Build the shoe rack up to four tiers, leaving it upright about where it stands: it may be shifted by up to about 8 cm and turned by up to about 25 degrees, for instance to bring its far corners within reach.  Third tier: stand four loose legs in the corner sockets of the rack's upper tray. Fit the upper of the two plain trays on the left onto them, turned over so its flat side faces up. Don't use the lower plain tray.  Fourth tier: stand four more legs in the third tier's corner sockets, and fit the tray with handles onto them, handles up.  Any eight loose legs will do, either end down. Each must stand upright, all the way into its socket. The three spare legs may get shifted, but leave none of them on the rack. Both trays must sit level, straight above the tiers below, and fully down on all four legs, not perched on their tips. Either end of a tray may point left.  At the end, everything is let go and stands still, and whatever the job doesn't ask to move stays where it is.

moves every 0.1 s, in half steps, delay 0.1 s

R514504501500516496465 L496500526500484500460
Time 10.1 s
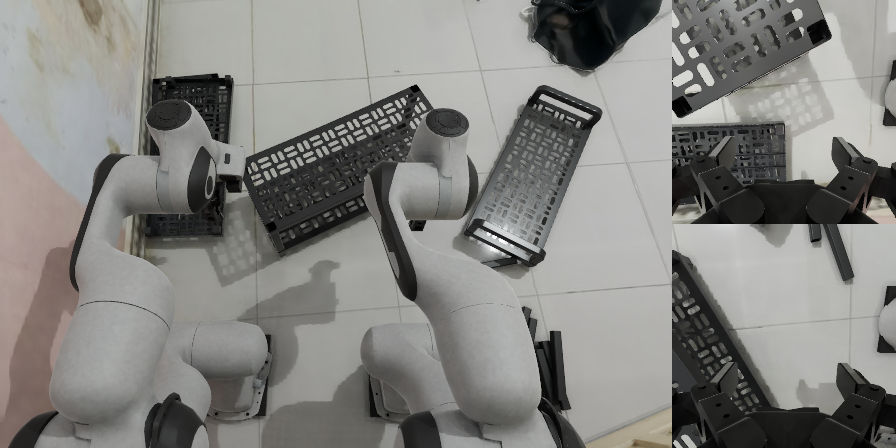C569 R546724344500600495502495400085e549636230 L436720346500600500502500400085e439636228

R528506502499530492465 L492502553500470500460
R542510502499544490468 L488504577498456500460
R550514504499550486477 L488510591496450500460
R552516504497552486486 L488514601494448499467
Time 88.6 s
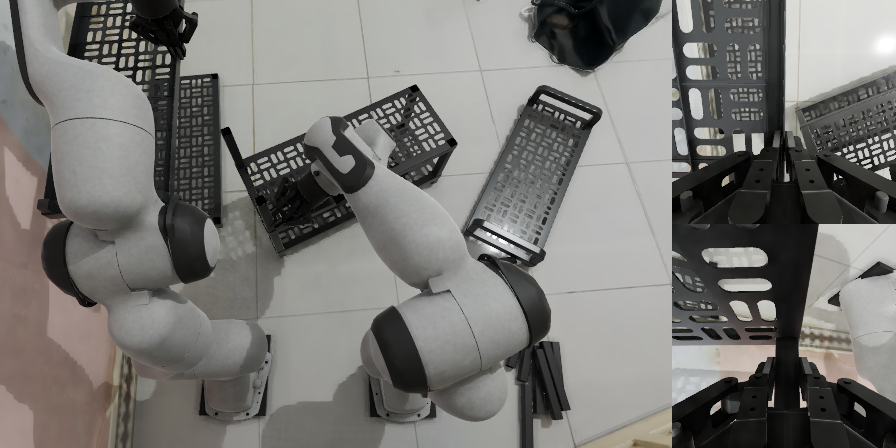C569 R465730338427557461546499411021e541628267 L422665402501600499599500510004e435633290

R502514498
R502512498
R502510498
R502508498
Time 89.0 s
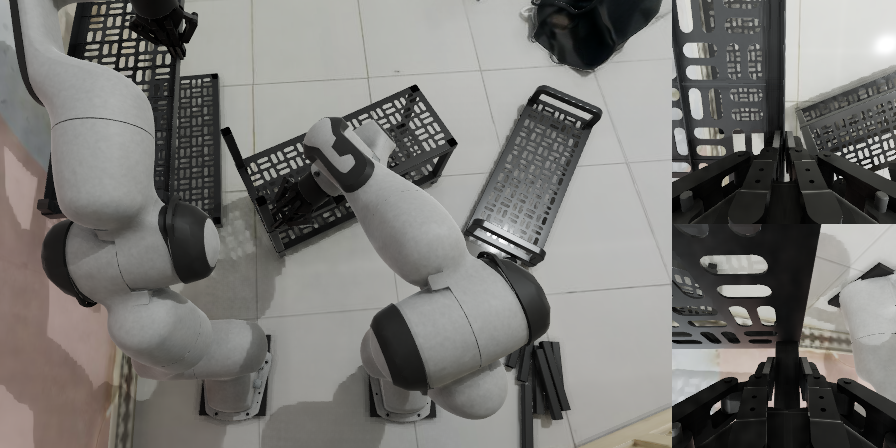C569 R465731338427557461546499411021e541628267 L422665402501600499599500510004e435633290

R502508498
R502506498
R502504500
R502504500
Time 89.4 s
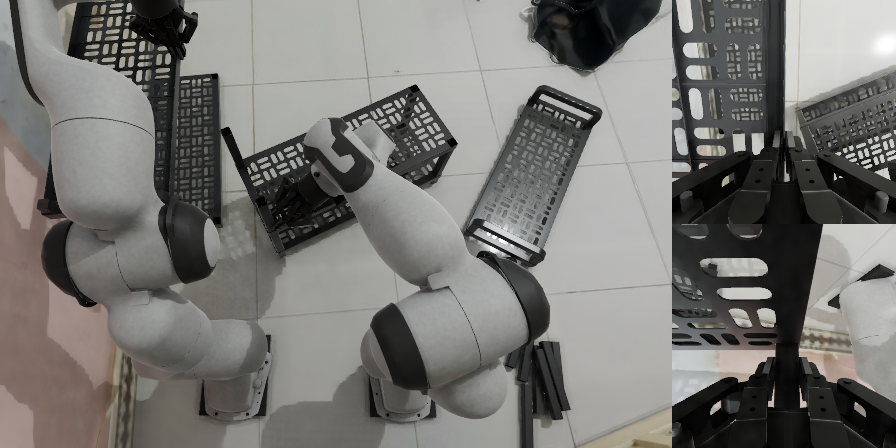C569 R465732338427557461547500412021e541628268 L422665402501600499599500510004e435633290

R506500498
R510494497
R510494497500500500529
R510494497500500500529
R510494497500500500529
R508490499500500500521
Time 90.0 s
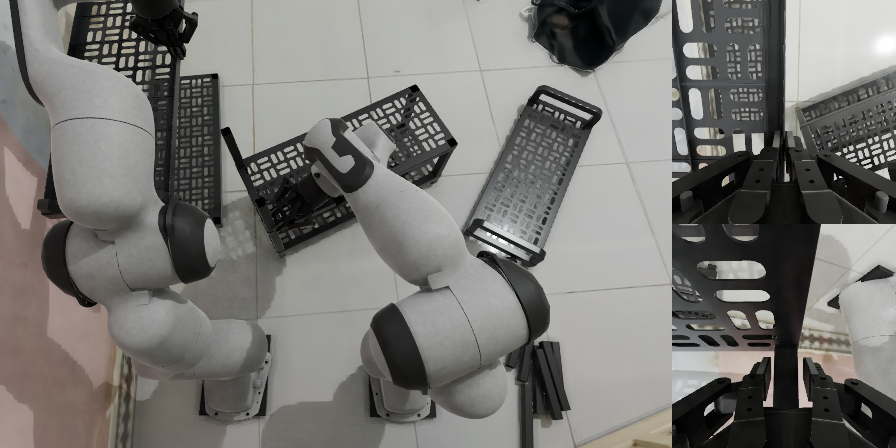C569 R466732338428557461547499412037e541628268 L422665402501600499599500510004e435633290

R506488501500500500513
R504486502
R504486500
R502488498
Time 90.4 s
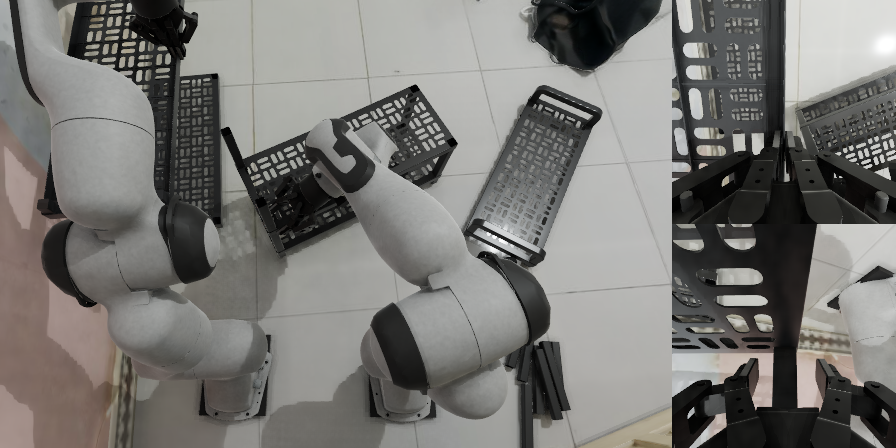C569 R466732338427557462546500411050e541628267 L422665402501600499599500510004e435633290

R502490496
R502494496
R500498498
R500500498
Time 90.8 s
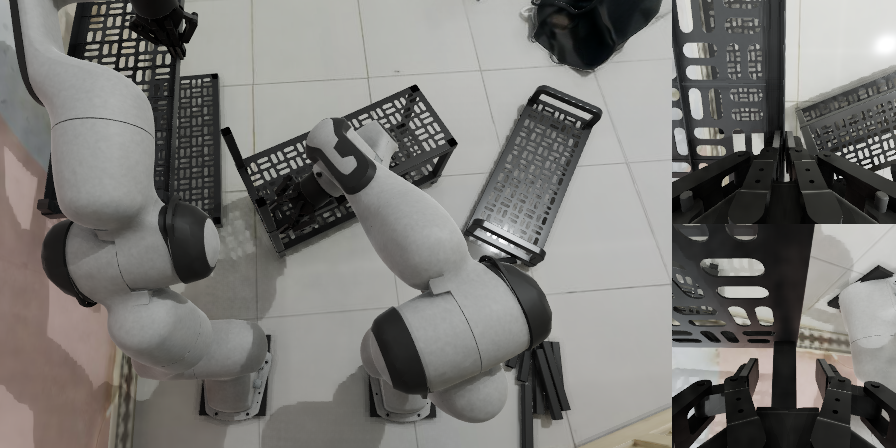C569 R467731338427557462547500412050e541628266 L422665402501600499599500510004e435633290

hold
R525474514
R553448530
R575424538
